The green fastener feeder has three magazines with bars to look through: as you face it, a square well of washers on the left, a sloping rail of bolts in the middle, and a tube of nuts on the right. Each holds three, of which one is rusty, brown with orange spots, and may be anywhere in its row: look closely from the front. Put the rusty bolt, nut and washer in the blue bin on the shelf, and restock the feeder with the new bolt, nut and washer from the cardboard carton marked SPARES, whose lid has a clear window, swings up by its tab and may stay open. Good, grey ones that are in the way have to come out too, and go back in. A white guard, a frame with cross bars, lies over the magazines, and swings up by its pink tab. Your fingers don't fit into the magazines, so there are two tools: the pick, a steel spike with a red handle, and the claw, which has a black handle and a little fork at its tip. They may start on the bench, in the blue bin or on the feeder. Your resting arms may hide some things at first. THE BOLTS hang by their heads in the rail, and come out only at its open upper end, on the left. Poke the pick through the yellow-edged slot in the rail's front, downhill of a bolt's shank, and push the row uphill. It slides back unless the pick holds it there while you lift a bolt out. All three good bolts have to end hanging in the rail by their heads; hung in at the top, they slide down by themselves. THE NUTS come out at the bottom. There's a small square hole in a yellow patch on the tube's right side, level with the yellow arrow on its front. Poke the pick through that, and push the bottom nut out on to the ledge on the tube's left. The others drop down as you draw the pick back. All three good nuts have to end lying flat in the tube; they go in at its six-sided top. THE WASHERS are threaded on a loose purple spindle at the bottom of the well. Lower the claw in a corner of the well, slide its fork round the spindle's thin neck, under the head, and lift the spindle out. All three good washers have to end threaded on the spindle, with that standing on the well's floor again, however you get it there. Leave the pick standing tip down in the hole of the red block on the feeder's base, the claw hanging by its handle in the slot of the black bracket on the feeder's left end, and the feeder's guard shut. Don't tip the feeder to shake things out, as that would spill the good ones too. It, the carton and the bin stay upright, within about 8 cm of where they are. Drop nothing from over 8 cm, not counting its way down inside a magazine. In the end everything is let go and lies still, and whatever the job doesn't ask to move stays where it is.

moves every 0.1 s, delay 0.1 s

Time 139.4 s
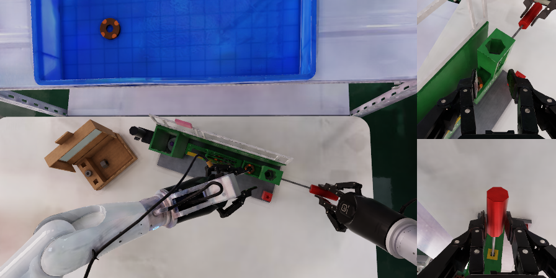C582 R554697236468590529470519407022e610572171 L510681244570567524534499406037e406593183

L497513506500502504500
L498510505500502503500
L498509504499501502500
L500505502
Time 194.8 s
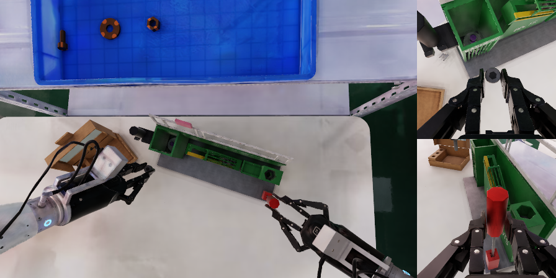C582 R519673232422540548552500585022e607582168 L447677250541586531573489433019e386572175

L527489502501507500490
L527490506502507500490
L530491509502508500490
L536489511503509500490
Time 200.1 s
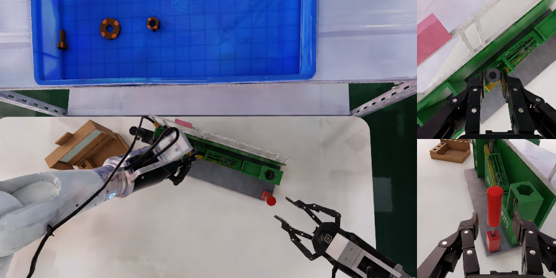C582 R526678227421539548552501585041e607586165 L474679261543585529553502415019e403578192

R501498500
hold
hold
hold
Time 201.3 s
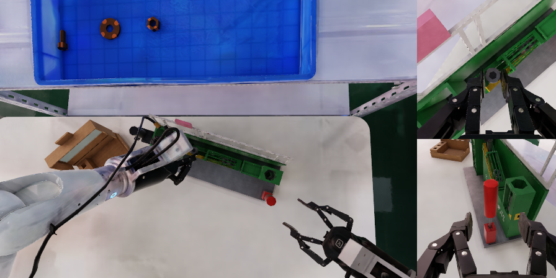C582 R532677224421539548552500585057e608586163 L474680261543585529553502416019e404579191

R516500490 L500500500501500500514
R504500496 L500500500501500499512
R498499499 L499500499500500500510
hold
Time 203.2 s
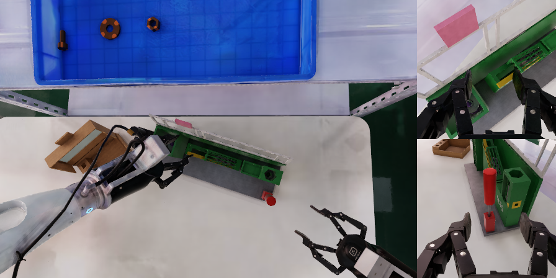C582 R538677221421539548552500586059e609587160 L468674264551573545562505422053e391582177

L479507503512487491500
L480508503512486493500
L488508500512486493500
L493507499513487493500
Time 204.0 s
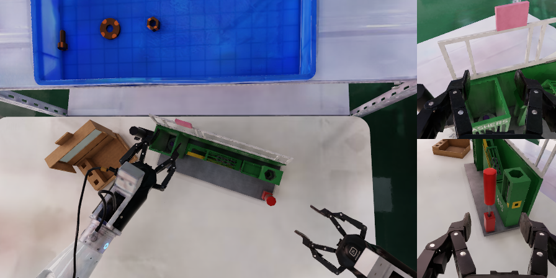C582 R538677221421539548552500586059e609587160 L461671271541534585588511453055e391601149

L512480500515491490500
L512482499513493492500
L509487499508495494500
L506490500506496495500
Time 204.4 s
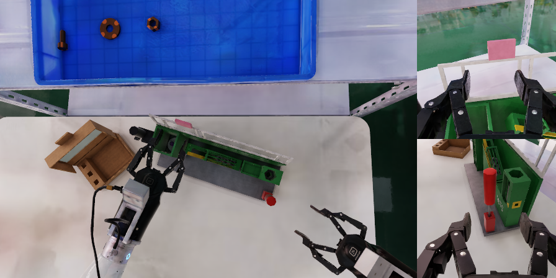C582 R538677221421539548552500586059e609587160 L466663271535515592593508463055e399609146

L504489500507496496500
L504490500506496496500
L504493499504497497500
L503494500504498498500
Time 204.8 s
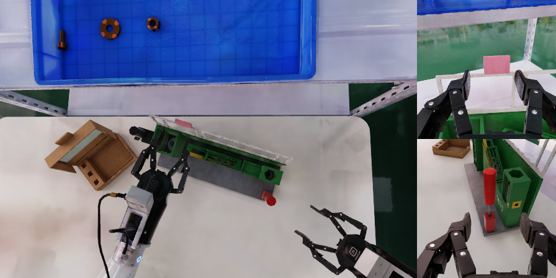C582 R538677221421539548552500586059e609587160 L468658272531505595595505468055e406614145

L500496500503499498500
L501497500502499498500
L501494501503498499500
L502493500503498498500
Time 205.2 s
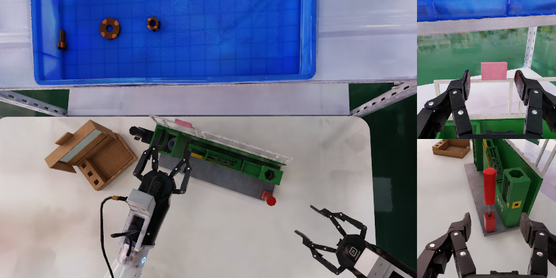C582 R538677221421539548552500586059e609587160 L469656272530500595595503470055e409616145

L500496500502498499500
hold
L498501499
L497501499
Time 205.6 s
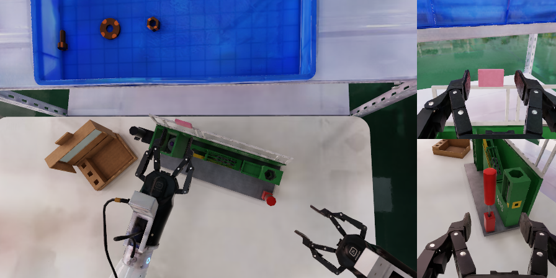C582 R538677221421539548552500586059e609587160 L470654272528497596596502472055e411617144

L497501500
L497501500
L497500500
L498500500
L498501500
L498501500
L498501500
L498501500
L497501500
L497501500
L499502504
L500502508
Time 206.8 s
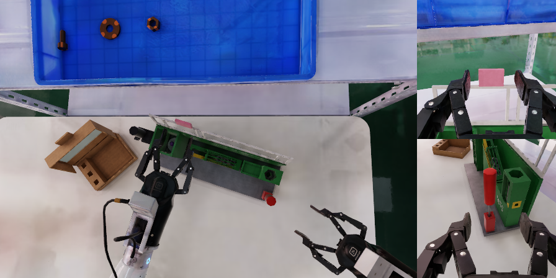C582 R538677221421539548552500586059e609587160 L469654272528497596596502472055e412617145

L503502515
L505502519
L505501519
L504499518
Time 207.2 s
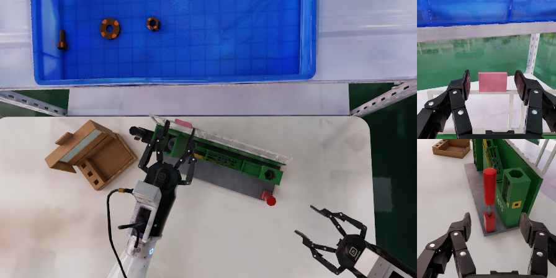C582 R538677221421539548552500586059e609587160 L471655277528498596596502472055e414618148

L502500513
L501500509
L500501504500500500494
L500500502500500500494
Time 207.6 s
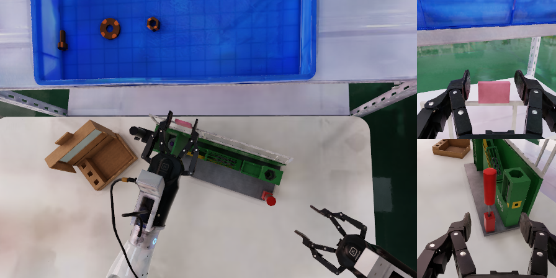C582 R538677221421539548552500586059e609587160 L473655282528497596596502472054e416618152

L499501500500500500487
L499501500500500500487
L498501500500500500487
L498500500500500500487
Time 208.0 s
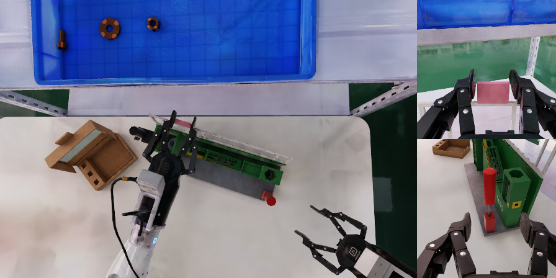C582 R538677221421539548552500586059e609587160 L473655282528497596596502472040e417618152

L499500500500500501487
L499500500500499501494
L499500500500499501494
L498500496500500500494
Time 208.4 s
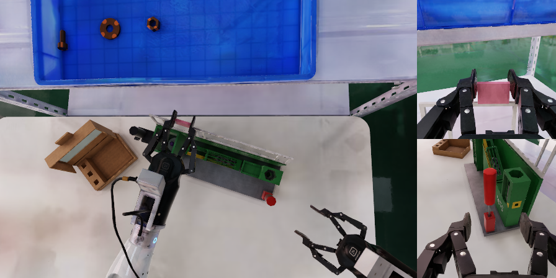C582 R538677221421539548552500586059e609587160 L473655282528498596596502472038e416618152

L497500492499500500504
L494501483
L492503476497500500500
L491507472496500501500
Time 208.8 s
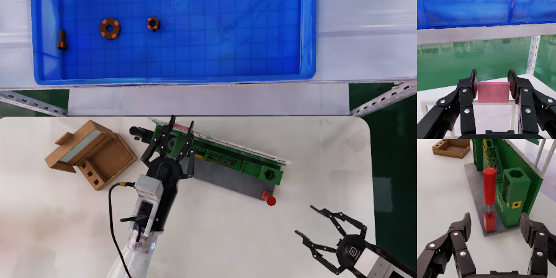C582 R538677221421539548552500586059e609587160 L471654278528499596596502472038e414618149

L491510471496500501500
L491515471496500501500
L491518472496500501500
L492522474496500502500
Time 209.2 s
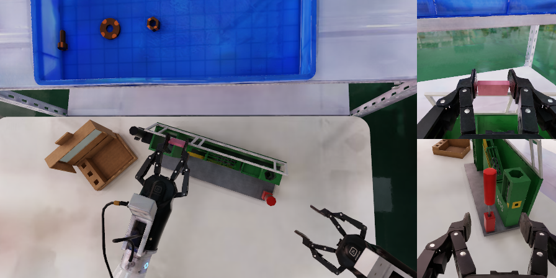C582 R538677221421539548552500586059e609587160 L468657268528503596596502472038e409616141

L493524476496500502500
L493527478496500502500
L493530479495500502500
L494533482495500502500
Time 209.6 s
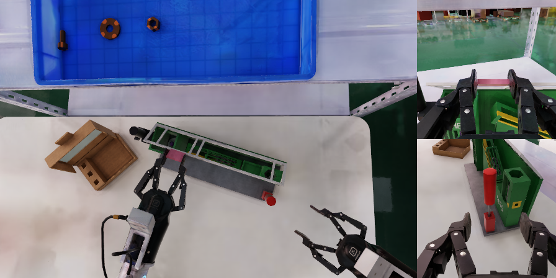C582 R538677221421539548552500586059e609587160 L466665260528507596596502472038e408616137

L495534484495500502500
L496534488496500502500
L497531491496500502500
L498525495497500502500
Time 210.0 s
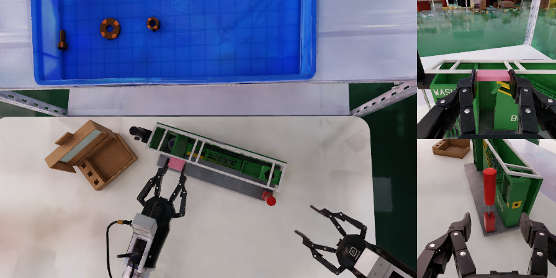C582 R538677221421539548552500586059e609587160 L464675255528512595596502472038e410617136

L499520497
L499515498498500501500
L499511499
L499507499
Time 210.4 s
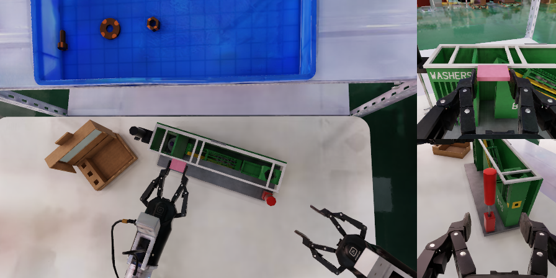C582 R538677221421539548552500586059e609587160 L464681255528514595596502472038e413619137

L499505499
L499504499499500501522
L499504499499500501522
L499502499500500500517
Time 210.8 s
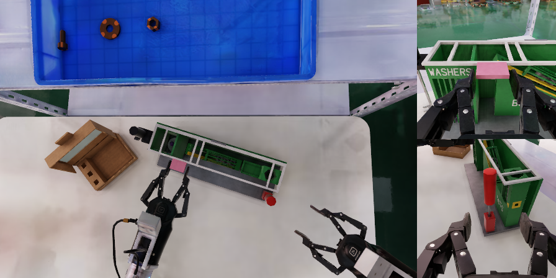C582 R538677221421539548552500586059e609587160 L464683254528515595596502471048e414619137

L497501499500500500505
L498501500
hold
hold
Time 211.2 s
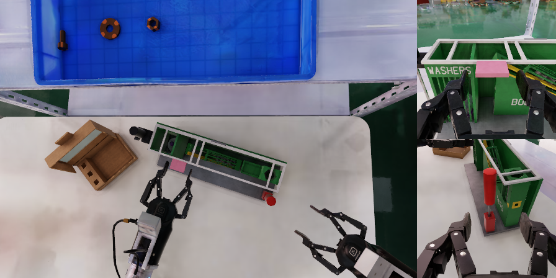C582 R538677221421539548552500586059e609587160 L464683254528515595596502471059e413619137

L497499495
L496497491
L492493481
L489488474
L491493480
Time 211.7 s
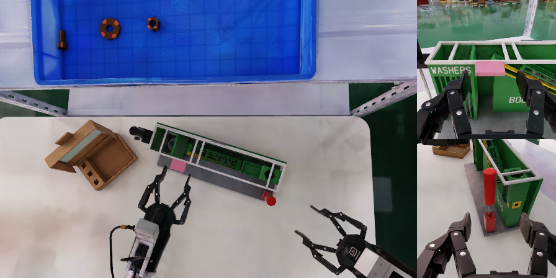C582 R538677221421539548552500586059e609587160 L463680250528515595596502471059e410617134

L491487478
L490475473
L490478473
L491487479
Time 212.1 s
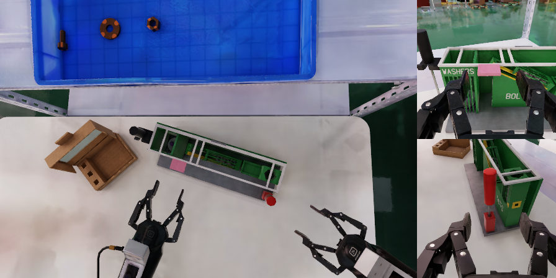C582 R538677221421539548552500586059e609587160 L461673241528514595596502471059e403612127

L494494490
L496498497
L497500500
L497501500
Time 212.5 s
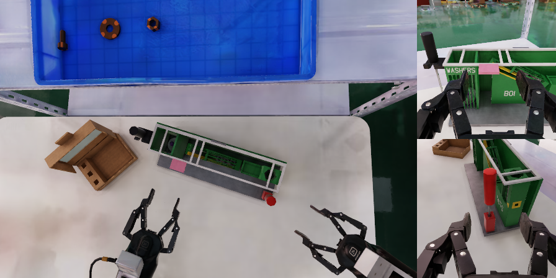C582 R538677221421539548552500586059e609587160 L459670237528515595596502471059e400609123

L498501499
L498501499
L498501500
L498500500
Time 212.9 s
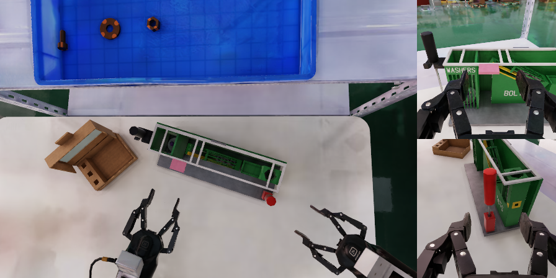C582 R538677221421539548552500586059e609587160 L459670237528515595596502471059e400609123

L498500500
L498501500
L497501500
L497501500
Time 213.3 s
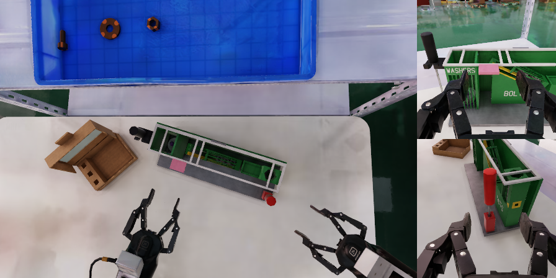C582 R538677221421539548552500586059e609587160 L459670237528515595596502471059e400609123

L498501500
L498501500
L498501500
L498501500
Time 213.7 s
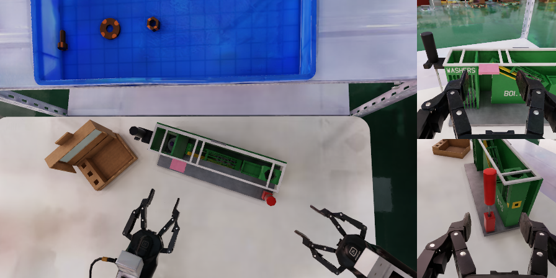C582 R538677221421539548552500586059e609587160 L459670237528515595596502471059e400609123

L498501500
L498501500
done
